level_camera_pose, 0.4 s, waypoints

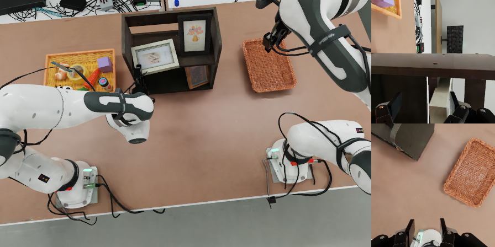R 294 639 487, 0 100 0, 80 0 60, 43. L -216 872 531, -7 19 98, -1 -98 18, 75. Camera 1113, -1 95 31, 100 1 0
R574660372500600500580500560043 L446718383493519598499402518075

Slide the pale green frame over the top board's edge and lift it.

R574660372500600500580500559043 L446719381491520597498402520074
